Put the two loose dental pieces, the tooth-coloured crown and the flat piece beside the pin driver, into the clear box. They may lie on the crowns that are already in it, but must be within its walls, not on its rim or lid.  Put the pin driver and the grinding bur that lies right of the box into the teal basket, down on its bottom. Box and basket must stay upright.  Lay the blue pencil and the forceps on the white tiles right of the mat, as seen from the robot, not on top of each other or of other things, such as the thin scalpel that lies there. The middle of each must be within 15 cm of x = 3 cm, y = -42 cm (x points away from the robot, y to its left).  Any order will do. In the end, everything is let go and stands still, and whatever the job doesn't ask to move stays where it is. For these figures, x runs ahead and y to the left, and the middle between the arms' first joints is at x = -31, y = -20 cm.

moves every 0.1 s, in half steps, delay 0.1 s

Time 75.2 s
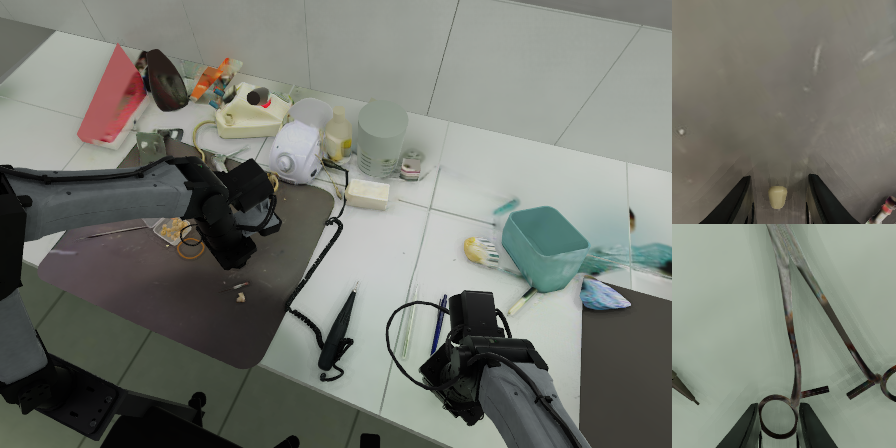C561 R542676271498600500565501424019 L450675329500600500564500423027

R500504489
R500504489
R500504489
R500504489 L500500500500500500495
R500504489 L500500500500500500495
R500504489 L500502500500500500493
R500504489 L500502500500500500493
R500504489 L499502498500500500493
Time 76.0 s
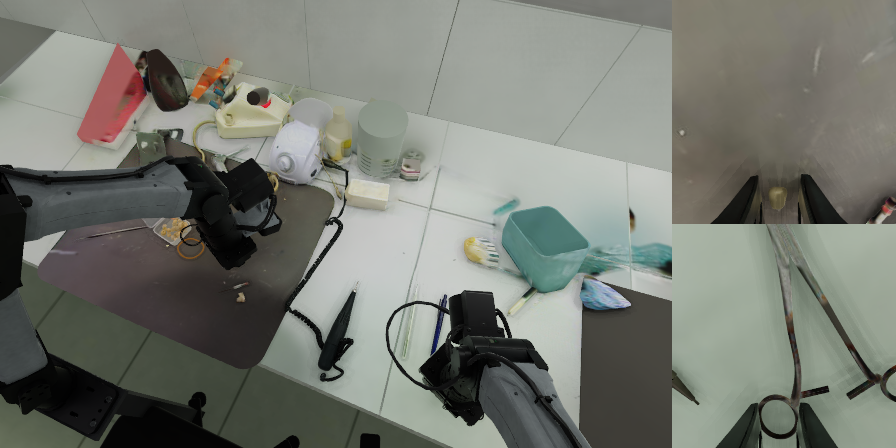C561 R542676271498600500565501424019 L450675330500600500564500423018

R500504489 L497502499498500501493
R500504489 L497502497498500501494
R500504489 L497500497498500501495
R500504489 L497502497498500501495
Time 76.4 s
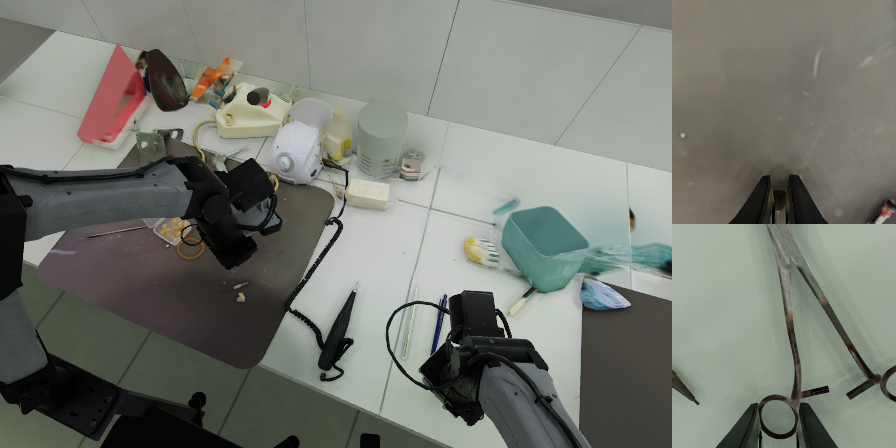C561 R542676271498600500565501424019 L450675330500600500564500423008

R500504489 L497502497498500501495
R500504489 L497502497498500501495
R500504489 L497502497498500501495
R500504489 L497500497498500501506
R500504489 L497502497
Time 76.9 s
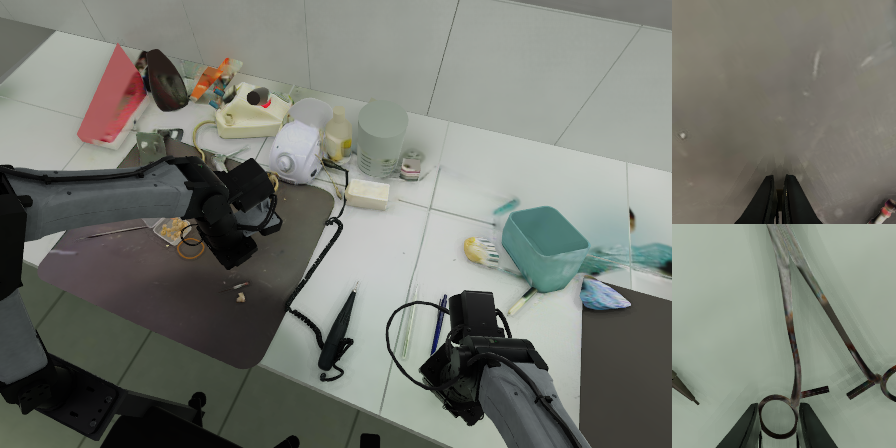C561 R542676271498600500565501424019 L450675330500600500564500423006

R500504489 L497502497
R500504489 L497502497
R500504489 L497502497
R500504489 L497502497
R500504489 L497500497
R500504489
R500504489
R500504489
R500504489
R500504489
R500504489498500501515
R500504489498500501515
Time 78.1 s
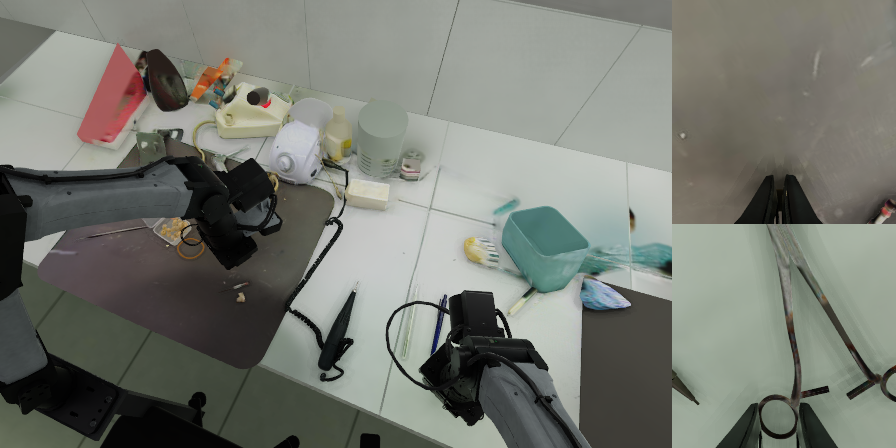C561 R542676271498600500565501424022 L450675330500600500564500423006

R501504487497500499509
R503506486
R503506486
R503504486
R503480486 L498476501
R503456486 L500452500
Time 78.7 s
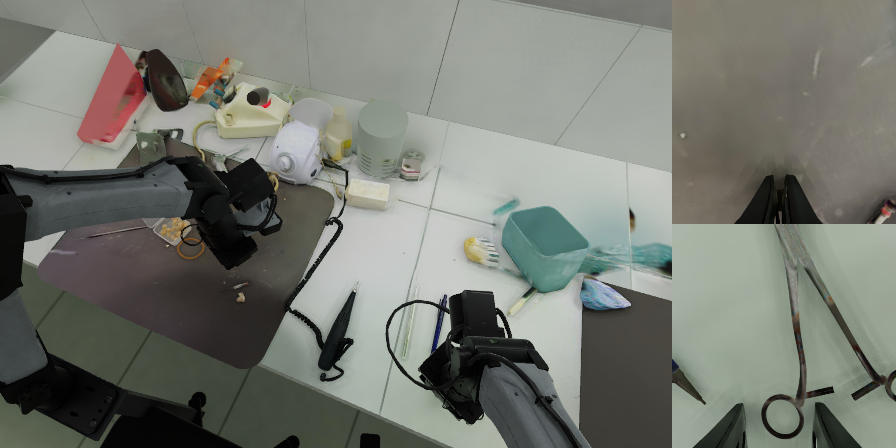C561 R542676272498600500565502424034 L450675329500600499564500423006

R495418498502494499500 L504408509
R487382530518488501500 L510374518509500492500
R477390553531478502495 L494376531518500490500
R465418552532472504495 L474392541524500490500
